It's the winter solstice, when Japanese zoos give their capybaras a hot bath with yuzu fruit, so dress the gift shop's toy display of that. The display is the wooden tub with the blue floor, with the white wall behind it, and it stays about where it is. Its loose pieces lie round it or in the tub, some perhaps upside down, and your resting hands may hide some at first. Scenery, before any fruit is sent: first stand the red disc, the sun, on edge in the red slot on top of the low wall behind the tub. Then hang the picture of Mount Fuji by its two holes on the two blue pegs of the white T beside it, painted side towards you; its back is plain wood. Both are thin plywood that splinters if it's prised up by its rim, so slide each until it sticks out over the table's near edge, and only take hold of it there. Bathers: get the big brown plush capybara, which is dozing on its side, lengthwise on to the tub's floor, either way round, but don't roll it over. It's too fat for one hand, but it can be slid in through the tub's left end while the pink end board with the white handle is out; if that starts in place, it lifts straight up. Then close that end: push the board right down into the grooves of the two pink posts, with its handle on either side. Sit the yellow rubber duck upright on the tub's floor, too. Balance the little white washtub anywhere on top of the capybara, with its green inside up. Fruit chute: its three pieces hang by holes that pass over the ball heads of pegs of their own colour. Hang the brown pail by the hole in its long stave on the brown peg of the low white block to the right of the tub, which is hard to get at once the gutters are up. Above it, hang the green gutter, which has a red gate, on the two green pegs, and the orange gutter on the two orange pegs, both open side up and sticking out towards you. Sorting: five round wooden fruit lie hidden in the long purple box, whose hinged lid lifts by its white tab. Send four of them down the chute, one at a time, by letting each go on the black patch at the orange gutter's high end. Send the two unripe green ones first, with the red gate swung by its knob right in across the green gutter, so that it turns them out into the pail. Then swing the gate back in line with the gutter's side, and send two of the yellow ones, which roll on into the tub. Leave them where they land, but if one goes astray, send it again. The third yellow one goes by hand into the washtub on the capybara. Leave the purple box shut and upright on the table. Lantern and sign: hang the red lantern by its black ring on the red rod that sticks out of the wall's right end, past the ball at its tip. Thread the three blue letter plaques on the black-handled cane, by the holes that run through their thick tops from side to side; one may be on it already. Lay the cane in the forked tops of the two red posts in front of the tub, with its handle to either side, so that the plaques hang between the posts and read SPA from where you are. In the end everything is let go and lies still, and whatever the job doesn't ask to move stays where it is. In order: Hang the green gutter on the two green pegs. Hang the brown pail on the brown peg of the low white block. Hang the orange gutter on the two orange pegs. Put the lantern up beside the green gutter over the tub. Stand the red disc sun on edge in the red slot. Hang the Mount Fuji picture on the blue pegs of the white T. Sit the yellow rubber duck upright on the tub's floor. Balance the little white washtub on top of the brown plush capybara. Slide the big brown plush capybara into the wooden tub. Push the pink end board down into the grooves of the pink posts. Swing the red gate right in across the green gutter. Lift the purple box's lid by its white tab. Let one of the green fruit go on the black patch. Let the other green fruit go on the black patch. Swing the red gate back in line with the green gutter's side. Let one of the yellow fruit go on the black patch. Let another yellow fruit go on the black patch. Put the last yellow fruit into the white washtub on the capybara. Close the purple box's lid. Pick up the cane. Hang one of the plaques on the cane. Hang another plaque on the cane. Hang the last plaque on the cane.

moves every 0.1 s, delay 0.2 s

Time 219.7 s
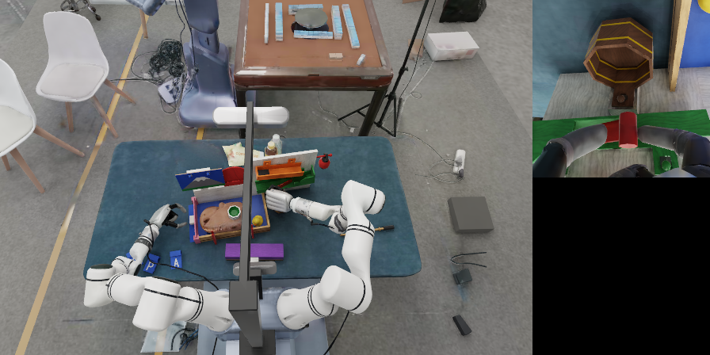C558 R513788402510575565401510504026e569695349 L412809386591538516482503598046e382729303

R507499502
R506498502
R505498502
R506498503
R505499502
